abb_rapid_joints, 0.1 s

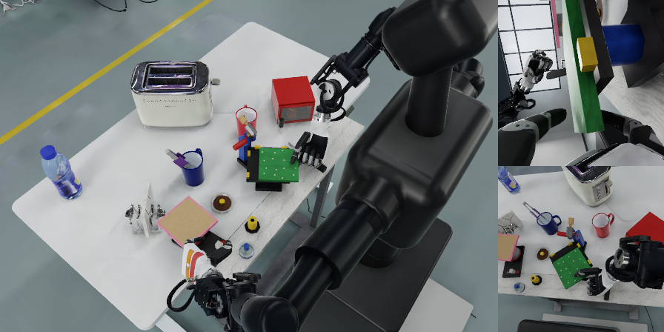R joints 82 -23 -37 85 65 -1 -29, 295 -39 90, 6 98 -17, -7 -17 -98, 27, tips -16 108 203, -18 158 209, -23 117 143, -43 121 142, -62 127 142. L joints -21 87 -9 -108 32 15 -22, 285 331 160, 12 -87 -49, 93 27 -25, 64, tips 0 104 184, 6 193 188, 14 135 130, 34 139 128, 53 146 128. Camera -84 644 1135, 37 -46 -81, -78 -63 0
T_ROB_R: MoveAbsJ [82.1,-23.4,-36.8,84.7,64.8,-0.8,-29.3], vmax, fine, tool0;
T_ROB_R: g_MoveTo 27.1;
T_ROB_R: Set_thumb [-16.3,108.0,203.3];
T_ROB_R: Set_index [-18.3,157.8,209.1];
T_ROB_R: Set_middle [-22.6,116.7,143.0];
T_ROB_R: Set_ring [-43.0,121.4,142.4];
T_ROB_R: Set_little [-61.7,127.1,142.1];
T_ROB_L: MoveAbsJ [-21.2,86.9,-9.3,-108.3,32.2,15.3,-22.3], vmax, fine, tool0;
T_ROB_L: g_MoveTo 63.9;
T_ROB_L: Set_thumb [0.1,104.3,184.0];
T_ROB_L: Set_index [5.9,192.7,188.4];
T_ROB_L: Set_middle [14.3,134.6,130.1];
T_ROB_L: Set_ring [34.2,139.0,128.3];
T_ROB_L: Set_little [53.1,146.4,127.5];

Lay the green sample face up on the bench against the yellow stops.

T_ROB_R: MoveAbsJ [82.1,-25.9,-37.8,88.6,63.4,-0.7,-27.1], vmax, fine, tool0;
T_ROB_R: g_MoveTo 33.8;
T_ROB_R: Set_index [-18.3,157.0,208.8];
T_ROB_L: g_MoveTo 70.1;
T_ROB_L: Set_thumb [0.1,104.6,184.0];
T_ROB_L: Set_index [5.9,192.1,188.3];
T_ROB_L: Set_little [53.1,146.4,127.4];
